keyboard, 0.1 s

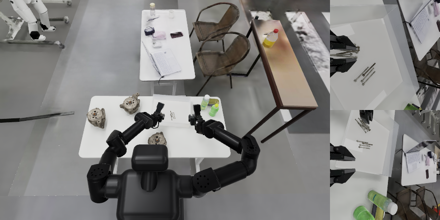R 232 1217 633, -11 71 70, 99 0 16, 18. L 7 1348 713, 30 74 60, 89 1 -46, 18. Camera 1430, 2 87 49, 100 -3 0

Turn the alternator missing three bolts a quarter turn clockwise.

L> a2 r11 s3
